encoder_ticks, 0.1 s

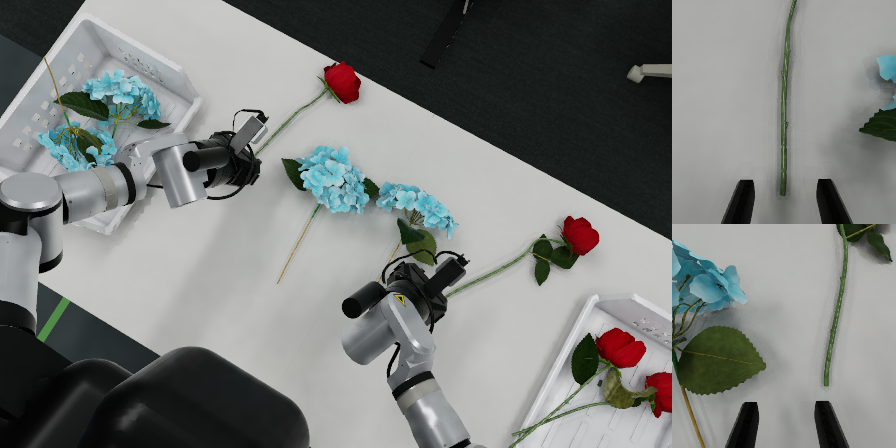R joints -48 -33 58 -83 -4 69 -1, 421 -168 69, 54 -20 -82, -32 -95 2, 42. L joints -52 50 -62 -63 47 25 58, 466 283 48, 50 -10 -86, -20 -98 0, 46. Camera 231 -73 1244, 17 10 -98, 51 -86 0
1502,1677,2704,1102,2008,2837,2039,42,1451,2612,1337,1332,2583,2334,2704,46

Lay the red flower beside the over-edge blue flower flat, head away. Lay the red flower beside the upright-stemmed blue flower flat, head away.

1477,1682,2657,1221,1925,2804,2050,43,1451,2612,1337,1332,2583,2334,2704,46
